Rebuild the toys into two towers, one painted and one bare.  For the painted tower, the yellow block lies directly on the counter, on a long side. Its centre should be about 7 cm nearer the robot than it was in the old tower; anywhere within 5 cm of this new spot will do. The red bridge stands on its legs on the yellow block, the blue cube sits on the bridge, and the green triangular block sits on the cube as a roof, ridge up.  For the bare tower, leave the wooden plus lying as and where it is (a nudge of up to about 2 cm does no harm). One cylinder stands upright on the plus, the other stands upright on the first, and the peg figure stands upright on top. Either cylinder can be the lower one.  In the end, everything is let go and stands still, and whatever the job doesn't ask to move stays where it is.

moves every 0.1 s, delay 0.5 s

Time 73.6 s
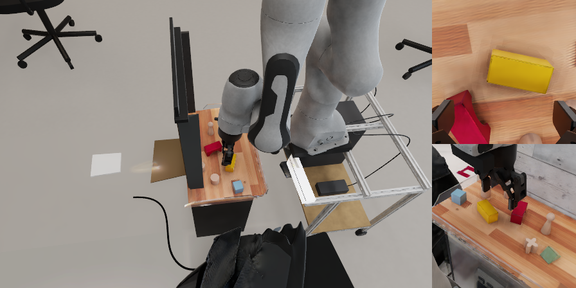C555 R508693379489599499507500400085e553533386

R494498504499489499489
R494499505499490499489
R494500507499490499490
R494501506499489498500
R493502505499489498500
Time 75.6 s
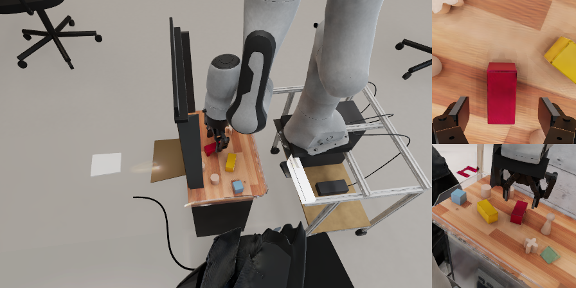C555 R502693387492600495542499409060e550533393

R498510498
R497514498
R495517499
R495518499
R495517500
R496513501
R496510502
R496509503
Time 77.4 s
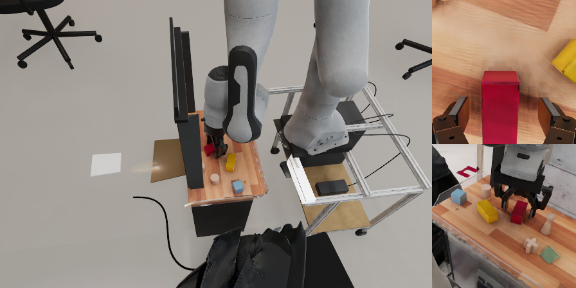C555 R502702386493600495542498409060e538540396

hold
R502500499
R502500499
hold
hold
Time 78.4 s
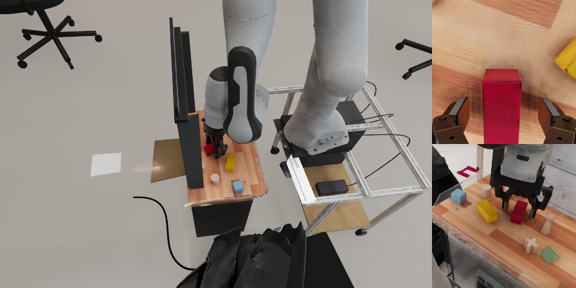C555 R501702386492600495542499409060e536540397

R500499500500500500460
R500499500500500501471
R500499500500500500473
R500499500500500500473
R500499500500500500473
hold
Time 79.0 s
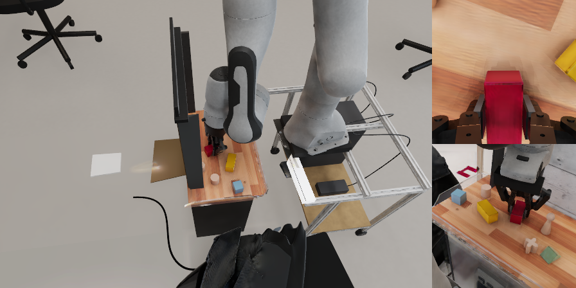C555 R501702386492600495542499409027e536540397

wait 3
R502487500
R505475501
R507467500500493500490
R509462500500487500490
R511462500501480501490
R513465500501477501490
R516472498502475501490
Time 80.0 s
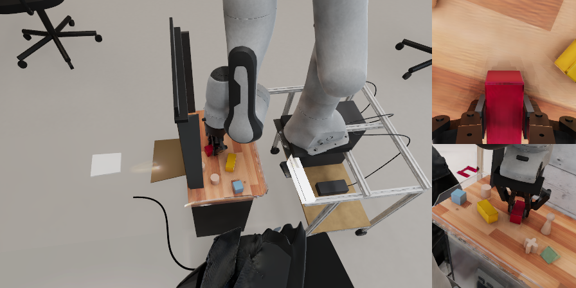C555 R501701386492600495543499410027e541538397

R516478495502475500490
R517486490502475500490
R517490487501475500490
R517495486501475501490
R517498484501475501490
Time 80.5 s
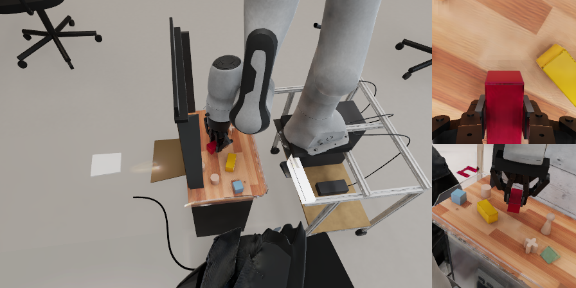C555 R505691383493599492565498424027e554532394

R517500483501475501490
R517501483500476500490
R512501487500483500490
R511502489500485500490
R510503489499486500490
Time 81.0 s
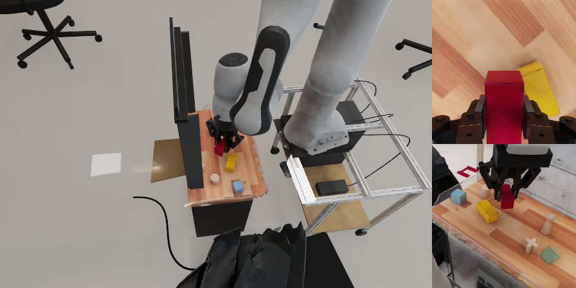C555 R511689378496600491586499449027e561530390

R510504489499486500490
R509504489499489500490
R507507491499493500490
R506510492499497500490
R504512493
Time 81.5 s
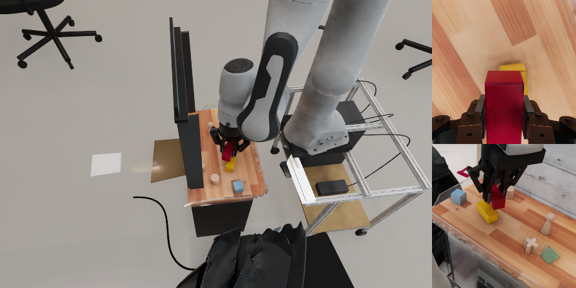C555 R514690375498600491596500470027e561530388

R505513493
R504511494
R503508495
R501506496
R499504496
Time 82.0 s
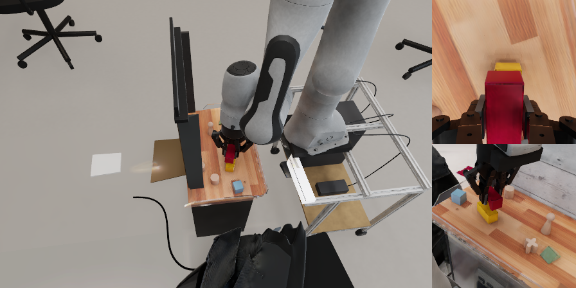C555 R515691374497600492598501478027e560530389

R498503496e492503498
R498503496
R498503495
R498503494
R498502496
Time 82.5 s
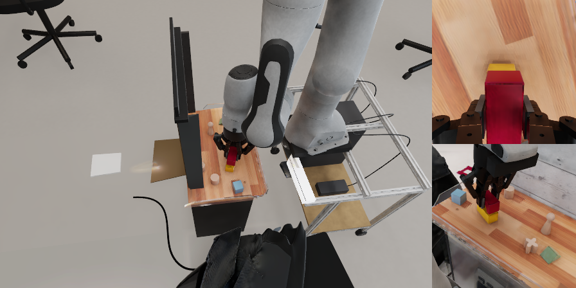C555 R517693373498600491598500478027e555532390

R499501499
hold
hold
hold
hold
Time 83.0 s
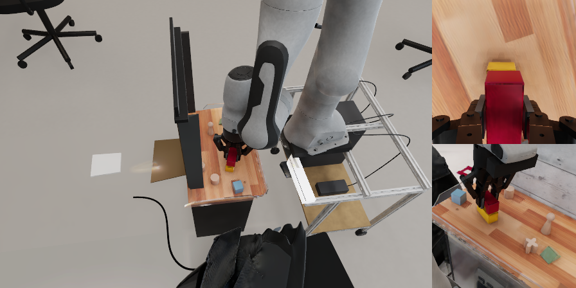C555 R517694372498600490598499478027e553532390

R500499500500499500539
R500499500500499500539
R500499500500499500539
R500499500500500500532
R500499500500500500518
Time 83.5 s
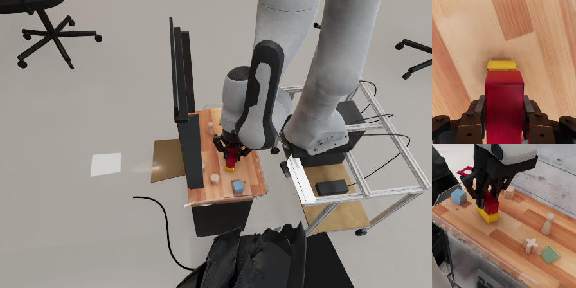C555 R516694372498599490597499478027e552532390

R500499500500500500505
hold
hold
hold
hold
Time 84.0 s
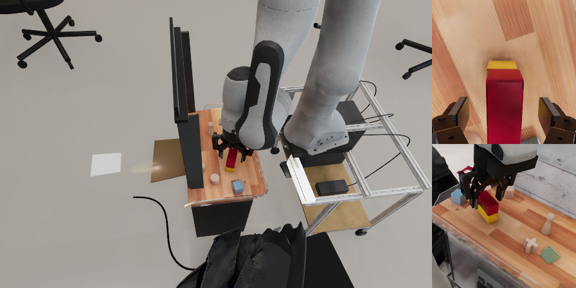C555 R516694372498599490598499478066e553532390

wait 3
R498488497
R497476493
R495476481500495501500
R494477472501490502500
R499488469501484503500
R504500468500480501500
R506505478500485500500
R508509481499485499500
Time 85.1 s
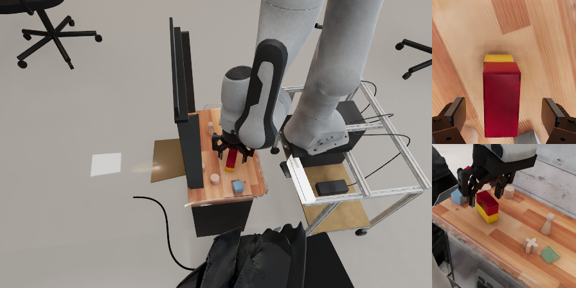C555 R515691368500599488598498481066e558531388

R509512482498485499500
R510514480498484499500
R507512484498488499500
R507512485498490499493
R506511486498491499493
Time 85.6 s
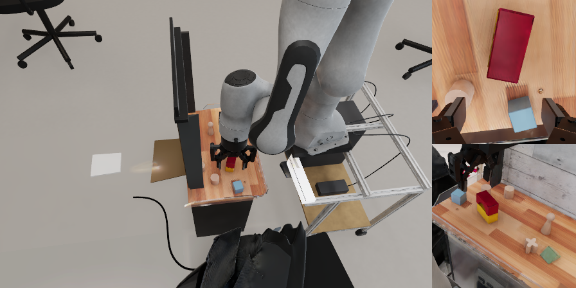C555 R516688359500599488600500502066e564530385

R506511487498491499494
R506511487498491499500
R506511487498491499500
R505511487498491499500
R504510489498493499500
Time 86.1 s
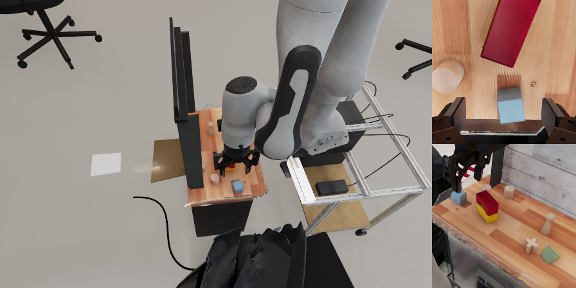C555 R518690354502599487599500515059e561530385

R502509492498495499500
R501508495498497500500e483506500
R500507497e485505500
R500507497
R501506497
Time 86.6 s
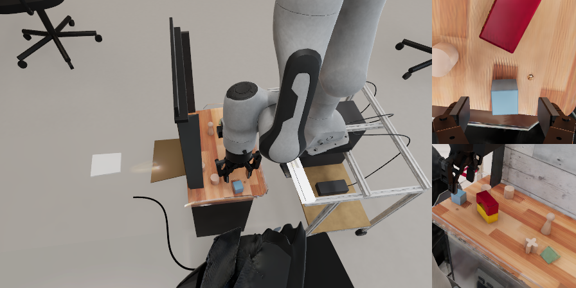C555 R520691351504599487597499525059e558531385

R501506498
R501505499
R500503499
hold
hold
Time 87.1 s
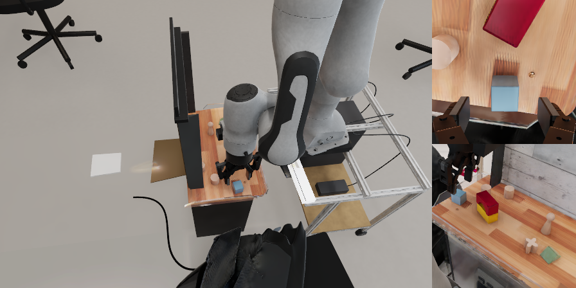C555 R520692350504599486596500527059e556532385

R499498500
R500498501
R500498501
R500498501
R500498501
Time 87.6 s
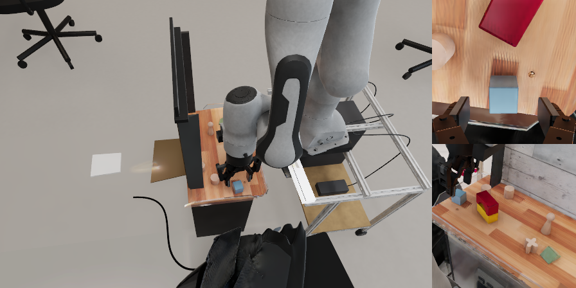C555 R520694350505599485596499527059e552533385

R500498501
R500498501
R500498501
R500506499501500500494
R500511497501500500494
R501515496500500500494
R502519494
R502521494
R501521493
R500519493
R500517493
R500516494
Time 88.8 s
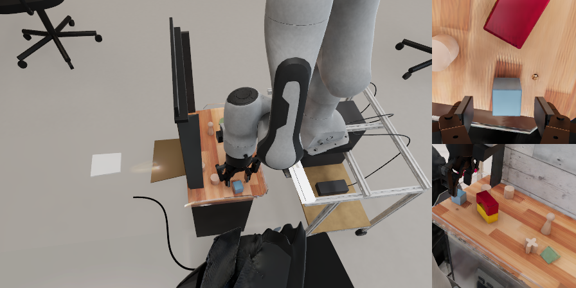C555 R520695350502599486596501527053e549535384

R501514496
R502512498
R502510498
R501508498
R500507497
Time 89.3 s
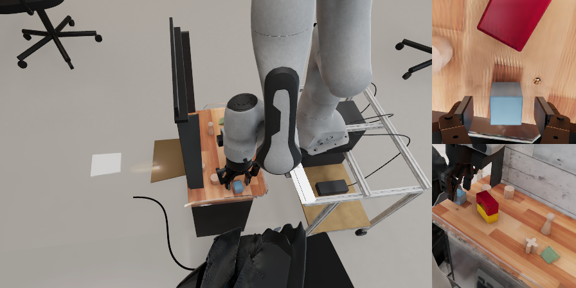C555 R520699349503599486597501526053e543538384

R500506497
R500506497
R500506497
R500506498
R499505499
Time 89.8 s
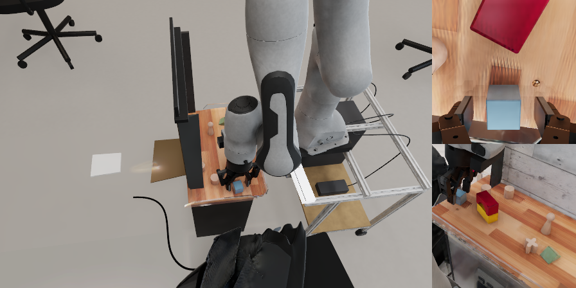C555 R521700349503599486597500526053e540539384

R499504499
R499502499
hold
hold
R500498500
R500498500
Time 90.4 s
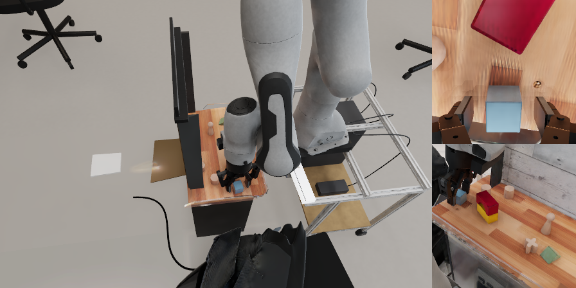C555 R521702349505599485596500527053e538541385

R500498500
R500498500
R500498500
R500498500
R500498500
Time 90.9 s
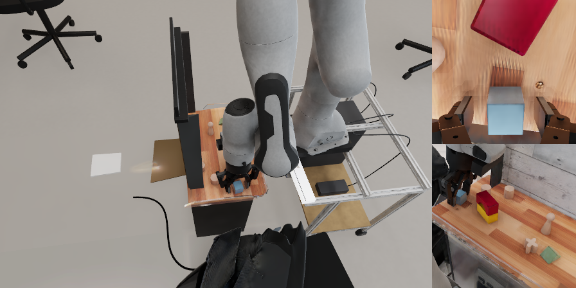C555 R520703349505599485596499526053e537541385

R500498500501499500460
R500498500501499500460
R500498500501499500460
R500497501500500500462
R502498502500500499473
R502498503500500499473
R502498503500500500473
R501498503
R501498503
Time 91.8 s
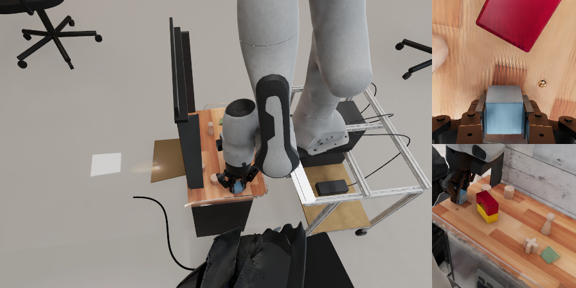C555 R520703348504599485596500527027e537541384

R501499503
R502499501
R502487504
R501475506
R501467509501493500490
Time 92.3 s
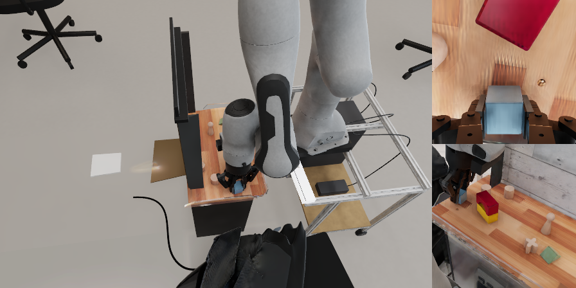C555 R520702348505599485596500527027e538541385

R501463512501486501490
R501464513502479502490
R502466513501475503490
R503469514501474503490
R503470512500473503490
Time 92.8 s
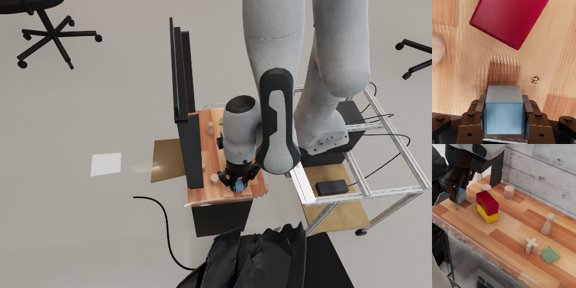C555 R522697349507598484596498530027e547536385

R501472513500473503490
R499474514499473503490
R496479517499473503490
R493483519498473503490
R489491520498472502490
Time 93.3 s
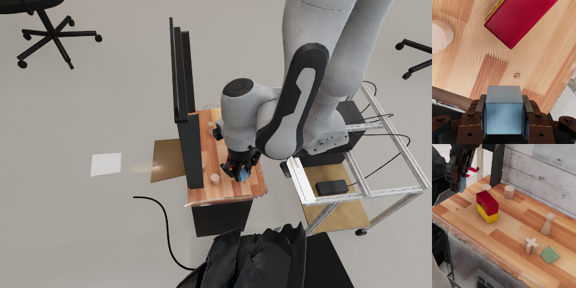C555 R524687354512599488584497554027e570529383

R486496520498472501490
R484502518498471500490
R483506516497473500490
R486507508496480499490
R487509503495482498490
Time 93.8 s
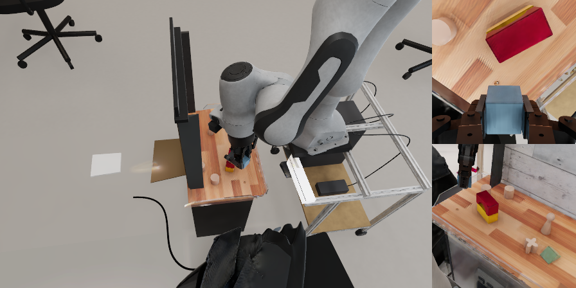C555 R523680363513599494559497580027e587529379

R487511500495483498490
R486512498495484499490
R485511495494487499490
R486510492494490499490
R487511489494493499490
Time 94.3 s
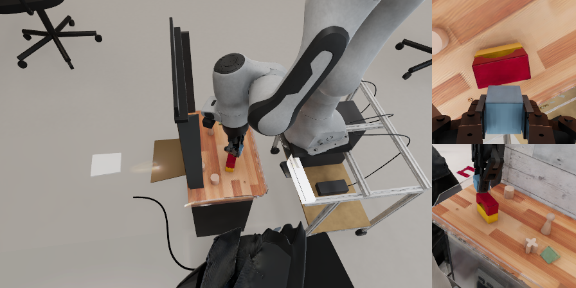C555 R520680373514599500536495593027e585528380

R488513487494495499490
R488515486494496499490
R489515485494497499490
R489512484494498499490
R489510483494499499490
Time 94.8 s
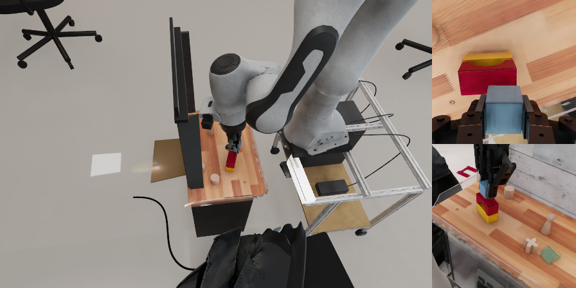C555 R519682376514599502525494597027e580528382

R489507483494499500490
R489506484495500500490
R489506485495499500490
R492506486495500499490
R498507489496500498490
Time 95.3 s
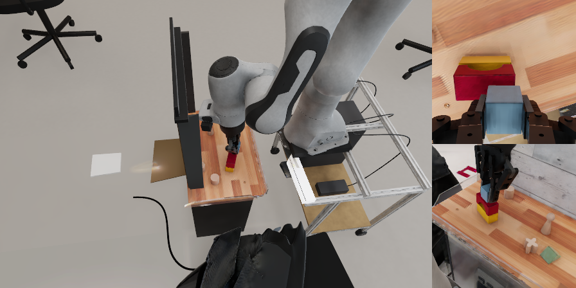C555 R519685376515599502522495597027e576528383

R502507494497500497490
R505506497
R504503500
R502500501
R501498502
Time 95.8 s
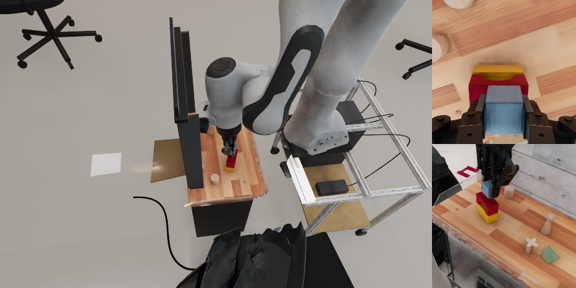C555 R515685372513599498522499598027e572528385

R500498502
R500498502
R500498502
R500498502
R500498502
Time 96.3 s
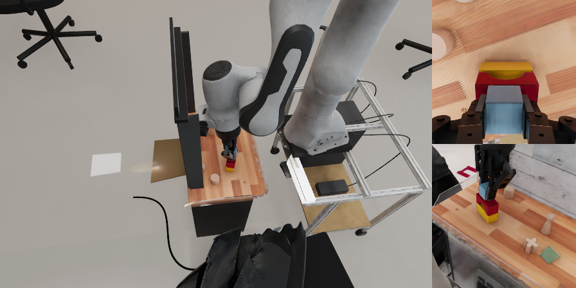C555 R516687372516599496522500598027e568528387

R500498502
R500498502
R500498502
R500500502
R501503502
R502504502
R503505502
R504505501500501500539
R505505501500502500539
R505505500500502500539
R505504500500502499532
R505504500500502499518
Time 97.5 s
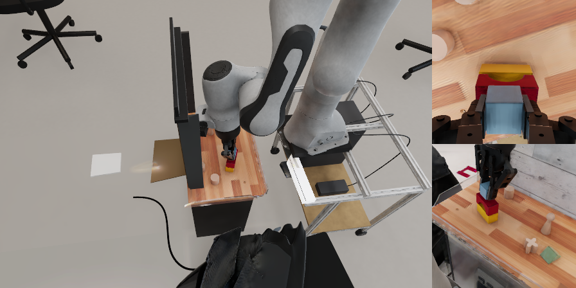C555 R516687372515599497520500598027e568528387

R504504499500502499505
R503503499
R502503498
R501502497
R500502497
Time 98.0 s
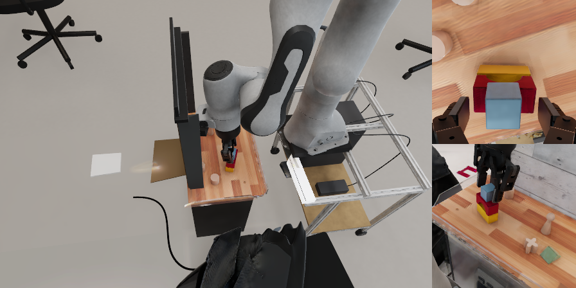C555 R516687373515599497520500598066e568528387

R500502498
R500501498
hold
R496488498
R492476498
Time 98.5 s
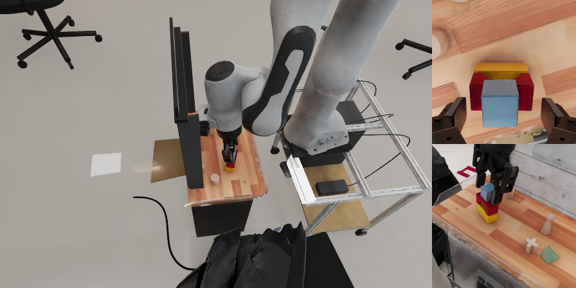C555 R517687373515599498522499598065e568528387

R489457504
R486439510
R486439525501498503500
R488445534501498505500
R493457536500498504500
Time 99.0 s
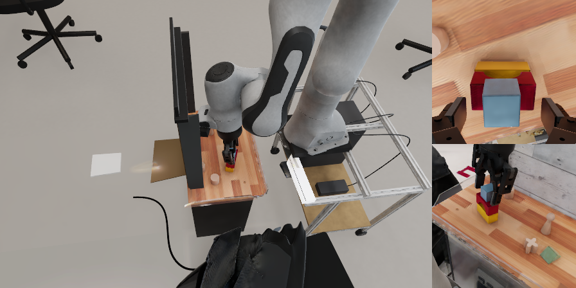C555 R517687372516599497522499597065e570528386

R497474540499498503500
R499487545499498502500
R501495547
R501502547
R500508545499497501500
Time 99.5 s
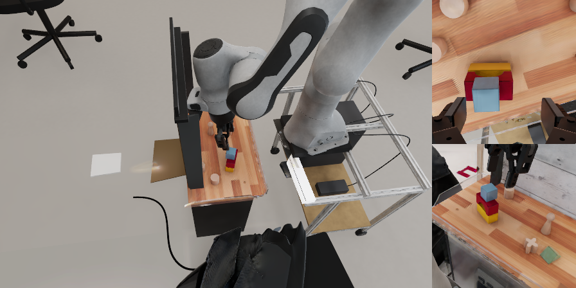C555 R512672380517599498523498597065e584528382

R499512540499497500500
R499519538498497500490
R498524536497497499490
R498526534497497500490
R499531531496497499491
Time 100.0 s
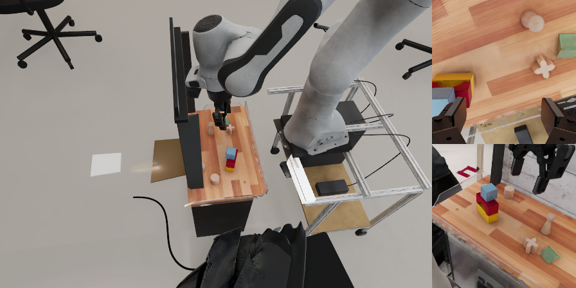C555 R511671398515599499524498597065e585528382

R498532527496498499492
R497530522496498499492
R495525517496499500500
R493522510497500500495
R493518506498500500495
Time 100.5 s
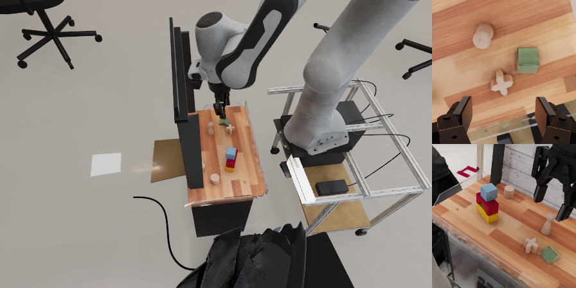C555 R512680414515599500522496598052e572528392

R494515504499501500495
R495512504
R495510505
R496509505
R495509505
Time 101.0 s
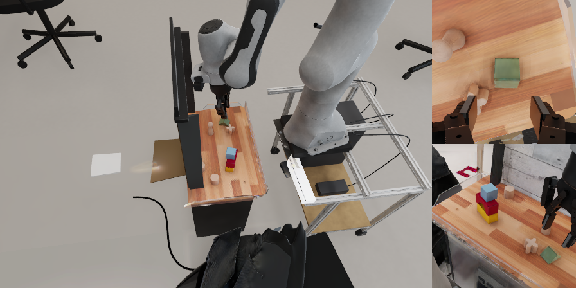C555 R512689419516599498520499598043e561530404

R496509505
R495507505
R495504504
R494501503
R494499503
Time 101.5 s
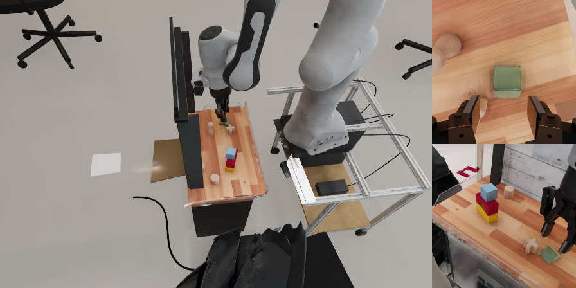C555 R512694419515599497521500598042e556532411

R494498503
R496498503
R498499502
hold
R502499501
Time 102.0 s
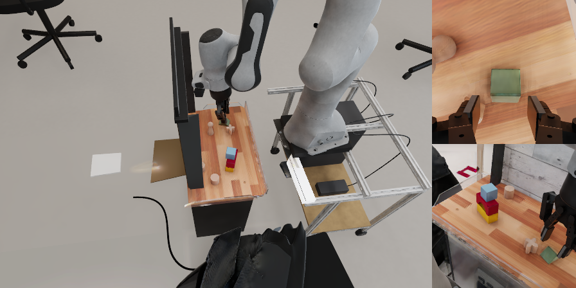C555 R512696420515599496521501598042e554533414

R502499501
hold
hold
hold
hold
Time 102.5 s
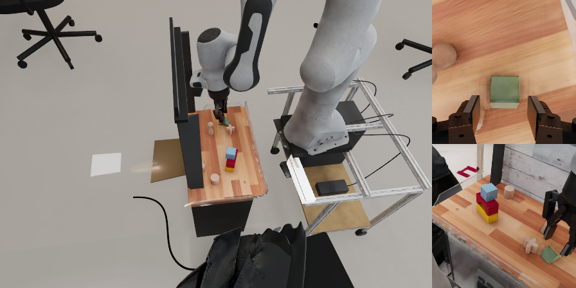C555 R511696420515599497521500598042e554533414

R501503500
R501507499
R501510500
R500513499
R498514498
